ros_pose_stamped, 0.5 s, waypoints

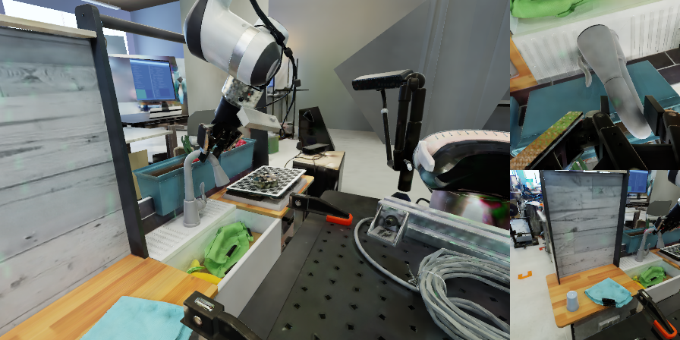R 640 -226 199, 48 13 -87, 10 97 20, 36. Camera 220 266 373, 47 -83 -31, -87 -50 0
pose: {position: {x: 0.6400, y: -0.2259, z: 0.1987}, orientation: {x: 0.075, y: 0.964, z: 0.086, w: 0.240}}
gripper: {position: 0.0355}

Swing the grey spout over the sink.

pose: {position: {x: 0.6427, y: -0.2178, z: 0.2034}, orientation: {x: 0.052, y: 0.965, z: 0.089, w: 0.241}}
gripper: {position: 0.0350}
